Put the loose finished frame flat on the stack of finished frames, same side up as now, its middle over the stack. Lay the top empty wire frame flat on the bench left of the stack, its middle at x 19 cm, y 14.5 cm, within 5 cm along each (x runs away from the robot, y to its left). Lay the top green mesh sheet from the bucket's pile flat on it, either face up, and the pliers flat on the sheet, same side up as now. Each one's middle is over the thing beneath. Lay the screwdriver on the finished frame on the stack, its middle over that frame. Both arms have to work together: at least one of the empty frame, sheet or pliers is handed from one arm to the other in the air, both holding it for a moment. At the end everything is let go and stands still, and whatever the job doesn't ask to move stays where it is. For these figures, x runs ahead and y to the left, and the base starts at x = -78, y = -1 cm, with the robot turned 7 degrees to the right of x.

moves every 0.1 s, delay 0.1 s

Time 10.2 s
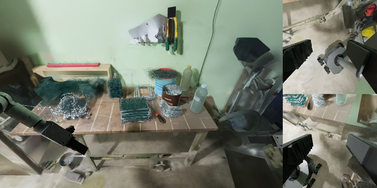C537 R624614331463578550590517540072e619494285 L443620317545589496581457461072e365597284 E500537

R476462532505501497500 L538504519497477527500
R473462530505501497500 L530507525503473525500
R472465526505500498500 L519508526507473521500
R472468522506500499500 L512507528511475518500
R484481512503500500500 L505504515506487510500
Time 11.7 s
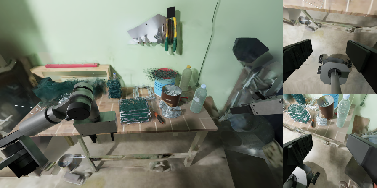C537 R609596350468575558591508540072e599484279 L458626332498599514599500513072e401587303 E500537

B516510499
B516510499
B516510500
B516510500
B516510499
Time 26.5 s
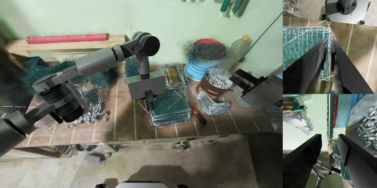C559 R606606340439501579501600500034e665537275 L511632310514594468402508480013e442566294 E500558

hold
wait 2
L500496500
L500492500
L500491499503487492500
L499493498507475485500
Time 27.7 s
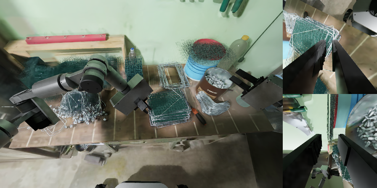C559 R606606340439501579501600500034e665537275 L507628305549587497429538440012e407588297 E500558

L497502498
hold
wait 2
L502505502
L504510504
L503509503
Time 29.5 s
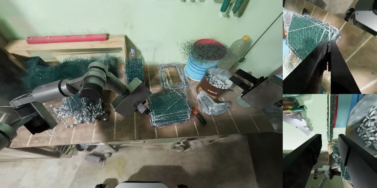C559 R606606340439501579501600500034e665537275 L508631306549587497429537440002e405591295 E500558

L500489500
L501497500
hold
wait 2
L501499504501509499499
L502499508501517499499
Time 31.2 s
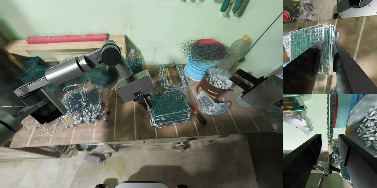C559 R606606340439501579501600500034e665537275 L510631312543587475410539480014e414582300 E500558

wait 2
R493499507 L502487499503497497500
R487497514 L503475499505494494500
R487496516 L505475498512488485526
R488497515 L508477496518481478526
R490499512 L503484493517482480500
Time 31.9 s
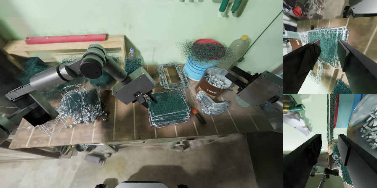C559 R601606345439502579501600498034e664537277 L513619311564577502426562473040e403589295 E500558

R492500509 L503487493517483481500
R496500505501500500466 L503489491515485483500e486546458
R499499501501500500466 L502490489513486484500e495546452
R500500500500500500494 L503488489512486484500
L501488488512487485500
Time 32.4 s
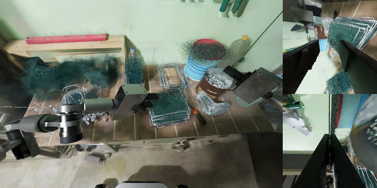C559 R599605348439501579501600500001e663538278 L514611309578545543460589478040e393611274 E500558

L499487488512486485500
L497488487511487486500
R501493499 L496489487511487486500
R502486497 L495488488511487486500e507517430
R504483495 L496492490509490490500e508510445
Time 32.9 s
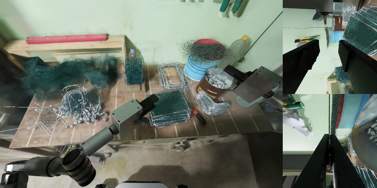C559 R599603348439501579501600500001e665536276 L513601302572508569492600496040e394625245 E500558

R506483494 L497495495506491492500
R504490497 L499497498503495495500
R501496500
hold
hold
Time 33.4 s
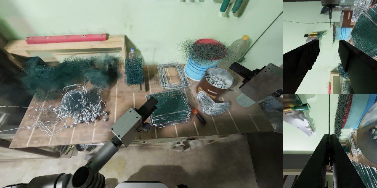C559 R601598346439501579501600500001e668533270 L513600300567499574500600501040e397627232 E500558

hold
R482498482500497500500
R464497464500494500500
R455499459499488500500
R450501458499483500500
R449501459500482500500
R447503459500481500500
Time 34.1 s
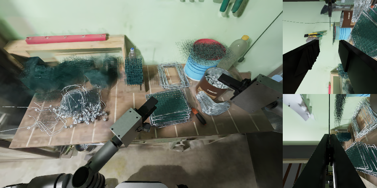C559 R577598325422502562502600499001e665534274 L513600300567499574500600501040e397627232 E500558

R446504460500481500500
R446506460500481500500
R444506462500480500500
R443506464500479500500
R449503478500485500500
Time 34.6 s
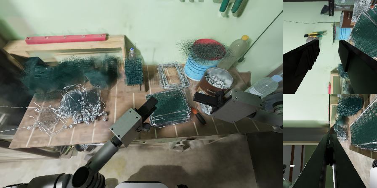C559 R546601304404502528502600500001e653538288 L513600300567499574500600501040e397627231 E500558

R456501491500492500500
R476500496500496500500
R494500499
hold
hold
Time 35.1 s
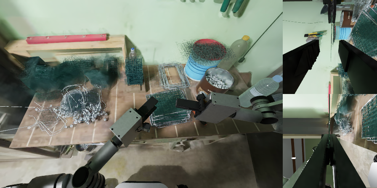C559 R534601301402502520502600500001e645541294 L513600300567499574500600501040e398627233 E500558

hold
L509502512
L519504523
L518501522
L515499518501499501500
L508499510500499501460
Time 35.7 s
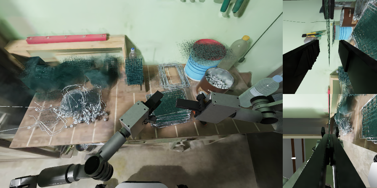C559 R534601301402502520502600500001e645541294 L520601309567500574499600501040e403626238 E500558

L502498502500500500460
L500500500500500500488
Le498499505
Le498499505
hold
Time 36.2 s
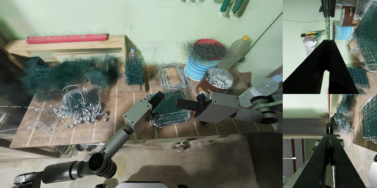C559 R534601301402502520502600500001e645541294 L521601310566500575500600500001e405626240 E500558

hold
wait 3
R500500500500500500530
R500500500500500500530
R509500498499500500510
R518500496
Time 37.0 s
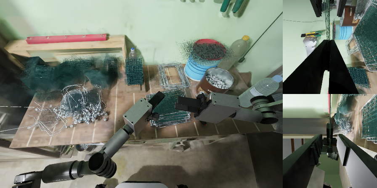C559 R535602301402502520502600500031e646539293 L521601310566500575499600500001e401626239 E500558

R525500495 L481504490500502500500
R529500495 L462507480500504500500
R515504507510491491479 L451516481500509500500
R499508519521482482479 L447522483500513500500
R491505529527478479500 L448522489500512502500
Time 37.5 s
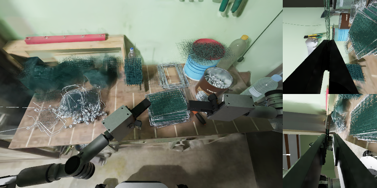C559 R545604303401514508515598516009e645530291 L502606302576499565501600501001e378622237 E500558

R489506532528476476500 L452520491501511502500
R489509535529476476500 L457515493501508501500
R490511539529476476500 L461514494501506502500
R492517542528476475500 L456510490501506502500
R494519547528476475500 L449510486502507502500
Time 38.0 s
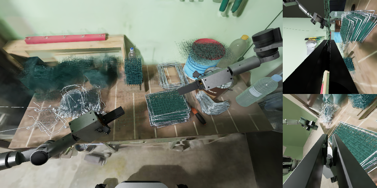C559 R540611323421560486532559574009e618510296 L477613298585499552501600500001e346601242 E500558

R498526549527476475500 L445507483501506502500
R500531551527476475500 L443505481501504503500
R503539544524478477500 L443501480
R503544538521481480500 L443500479
R503543523513488488500 L443500479
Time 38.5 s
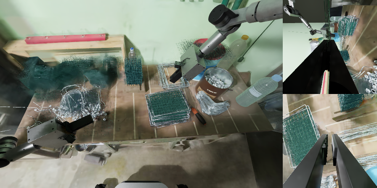C559 R541629349461592499508504600009e588512299 L447613288588498548501600502001e328569250 E500558

R501540508505495495500 L444501479
R501522503502499498500 L453504483
R500506499 L462506486e498481500
L480504492e498492497
L496503497
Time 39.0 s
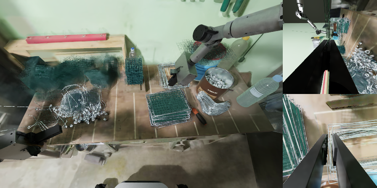C559 R542640351466594502504499600009e582520301 L424615280588501547498600501001e325553252 E500558

hold
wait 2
R500505501
R498511503
R499510501
R500508499
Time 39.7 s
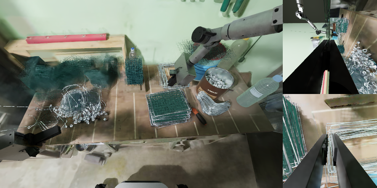C559 R542643353466594503504499600009e581522302 L424615280588501547498600501001e324552252 E500558

R500505500
R500504500
R500502500499500500491
R500501500500499500491
hold
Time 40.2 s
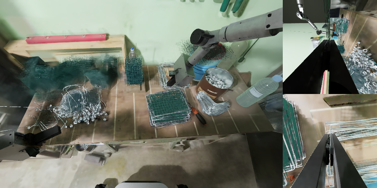C559 R541644353466594503504498600002e581523302 L424615280588501547498600501001e324552252 E500558

hold
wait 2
R500492499
R501483500
R500480501
R499480501
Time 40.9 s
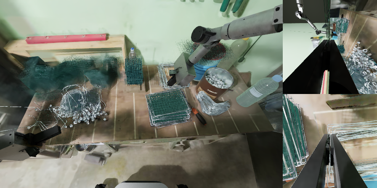C559 R541639353465594502503499600002e581520301 L424615280588501547498600501001e324552252 E500558

R500489500
R500497501
hold
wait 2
R497485492
R494470485
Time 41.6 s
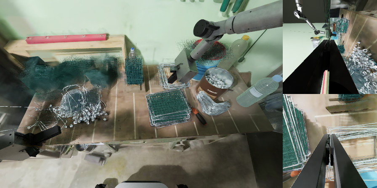C559 R541634351466594502503499600002e581514298 L424615280588501547498600501001e324552252 E500558

R485468470
R478472455
R473480447
R469485446
R465489446
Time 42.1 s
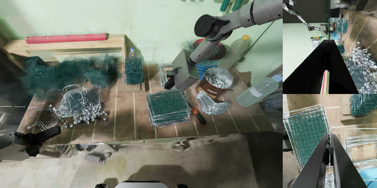C559 R529622327466594502503499600002e573497284 L424615280588501547498600501001e324552252 E500558

R463492448
R459496451500498499499
R455498454500497499499
R451502459500493500499e474504479
R448504463500490500499e476510486
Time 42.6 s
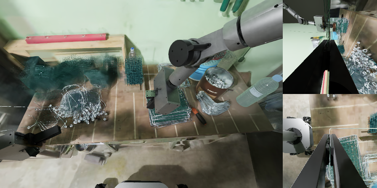C559 R505620301466594500498499600002e558494270 L424615280588501547498600501001e324552251 E500558

R447512468500486500499
R447518473500482500499
R463528482499482500499
R479536490499482501499
R493549495499486500499
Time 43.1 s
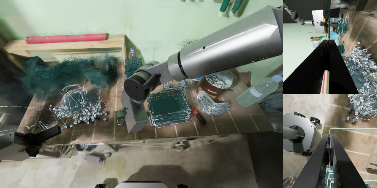C559 R482631290468594489467499594002e549508274 L424615280588501547498600501001e324552251 E500558

R502559498499490500499
R504548499500494500499e499541522
R503536498e502531516
R501524498
R501518498
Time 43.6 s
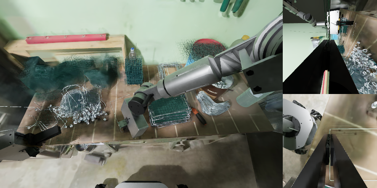C559 R483654289469594486458499591002e547526283 L424615280588501547498600501001e324552251 E500558

R500509500499499500516
R501502500499499499516
R500500500500500500505
Re504501504
Re504502504
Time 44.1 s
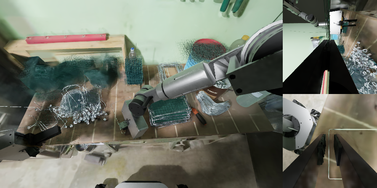C559 R482656290469594486457499590017e547529285 L424615280588501547498600501001e324552251 E500558

hold
hold
hold
R502482501500499500513
R505463502501498500513
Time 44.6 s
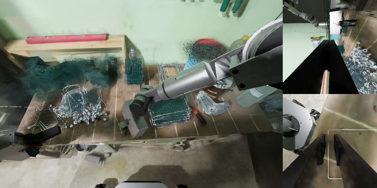C559 R484654289470594485456500590028e551526286 L424615280588501547498600501001e324554251 E500558

R515451508502495500500 L517500509
R525446512502491500500 L535501517
R534450518503488501500e545466513 L548501524500498499500
R541457520503485501500e551472515 L557504528499496500500
R547465522503484501500 L560507529498493500500
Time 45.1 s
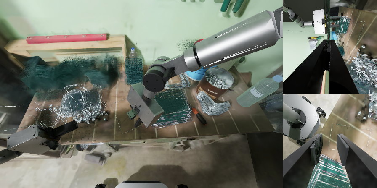C559 R499628296473595483439497579030e568509288 L444618289587504549496600499001e328569246 E500558

R550471523503483501500 L559510528498492501500
R553476523503482501500 L549513524496489502500
R553478524504483501500 L540514521495487502500
R555482524504483500500 L529516516494486502500
R555484525503483501500 L521515512493485502500e560552432
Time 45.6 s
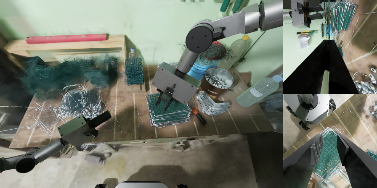C559 R528615308479596481415492552030e593502293 L469626301574512566491599492001e348604230 E500558

R555485525503483501500 L520521512490478505500e576547440
R556487525503483500500e538498497 L520526514488471506500
R556489525503484500500 L523532507488475506500e585529478
R557491525504484501500 L520531506491480505500
R556492526504483501500 L510524505495488503500
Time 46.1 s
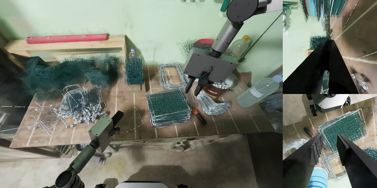C559 R560609321485597480402489519030e614502292 L477642308536534587487594469001e382623210 E500558

R556493526503484500500 L506517501498496501500
R556496526503483500500 L501509501500499501540
R557497527503482501500 L501501500500500500540e496501508
R557499527503482501500 L500500500500500500540e495501509
R556500527504482500500 L501500500500501500532
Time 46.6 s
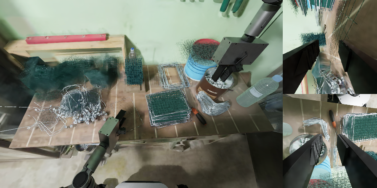C559 R592606336491598483402488482030e629507291 L479646308532536588487593467058e392625210 E500558

R555503528504480500500 L501501501492500503513
R555506528504477500500 L501502502484500506500
R553512529505472500500 L503499502482500505500
R551516531506467501500 L502501502482499505500e526506529
R542523529507462500500 L499500490482500505500e521505530
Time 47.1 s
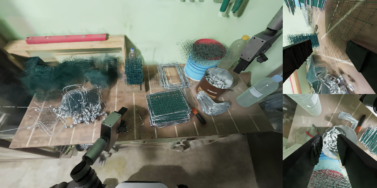C559 R622611352498599490425492434030e636516292 L478649308526561574478579442071e400626214 E500558

R533529527508459500500 L494500478481501507500
R522539523507458500500 L498499486489500503500
R514547521507459500500 L502497498e496501516
R508555515505467500500 Le489502520
R504561511504475500500
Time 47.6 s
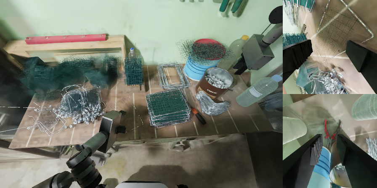C559 R633633366500600506493506400030e638529296 L476649303523574563474567431071e406627223 E500558

R501554506502486500500
R501546502500495500500
R500525501 Le495500510
R500507499 Le495500510
hold
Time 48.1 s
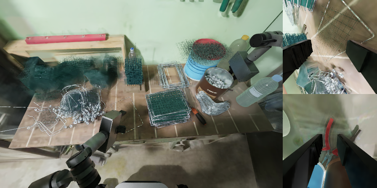C559 R634652368499600507507508401030e635542300 L476649303523574563474567431071e403627224 E500558

hold
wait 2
R500505502500503500500 L495491487508497498500
R501511504500506499500 L490481475516494496500
R501513503500504499500 L478486457519494496500
R500512502 L469490445521493495500
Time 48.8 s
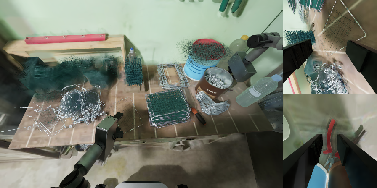C559 R635655369501600508502508400030e633544301 L472641294521557580485582446071e393624215 E500558

R500508501 L463499441518495497500
R500505500 L462502442515496498500
R500502500500500500470 L468501451509497499500
R500500500500500500470 L476498460505499500500
R499500501500500500489 L487498479
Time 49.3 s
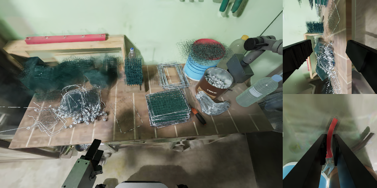C559 R635658369501600507502507400012e631547301 L454639267516534593494594467071e372616200 E500558

R499500501500500500489 L498501494e496495493
R500500500500500500489 Le499497495
hold
R511490501
R522480501
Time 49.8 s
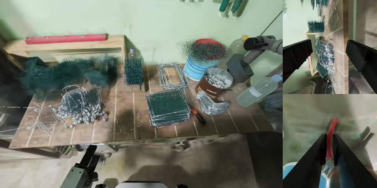C559 R635657369500600507503507400012e632546301 L453640265517534592493594467071e369614198 E500558

R524475500
R523474499
R513485500
R503496500
hold
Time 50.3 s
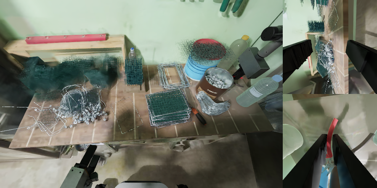C559 R645648369500600507502507400011e637542299 L453640265517534592493594467071e369614198 E500558

hold
hold
hold
R509480501500495500490
R519461501500491500490
R519449502501488501490
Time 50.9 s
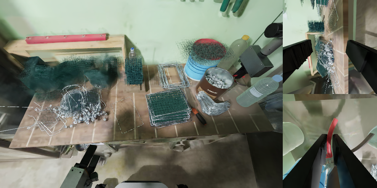C559 R648639369499600507510507401011e639538297 L453640265517534592493594467071e369614198 E500558

R515443501501485501490
R499449497501484500490
R484457495501484500490
R466466489501487501490
R452473485501490500490
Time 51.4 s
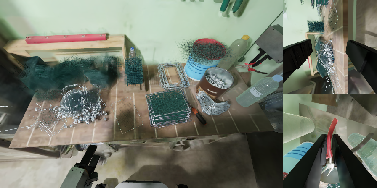C559 R644615365497600507537507408011e644525291 L453640265517534592493594467071e369614198 E500558

R446481481500494500490
R444486480
R444491478501501500490
R444494478501503500490
R444495477500505500490
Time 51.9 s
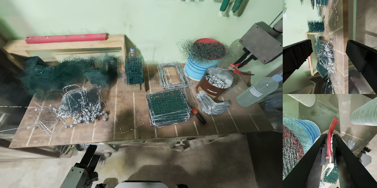C559 R613609354496600507538508408011e643514287 L453640265517534592493594467071e369614198 E500558

R444496478500507500490e476479504
R443498479500508500490e470479506
R444499479500509499490
R443500479500509499490
R443501480500509500490
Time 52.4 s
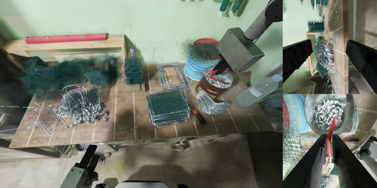C559 R583608343499600508520508402011e628505290 L453640265517534592493594467071e369614198 E500558

R443501480500510500490
R443502480500511499490
R441503481500510500490
R442504481500510500490
R442505481500510499490
